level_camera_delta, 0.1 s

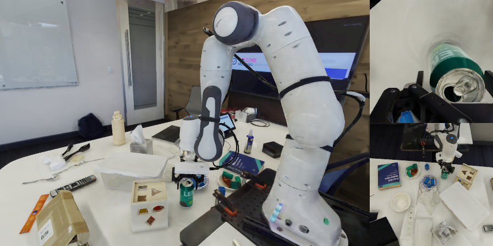R 34 558 676, 0 100 0, -100 0 -1, 79. Camera 650, 1 34 94, 100 -4 0

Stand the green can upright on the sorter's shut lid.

R499502500500500500501
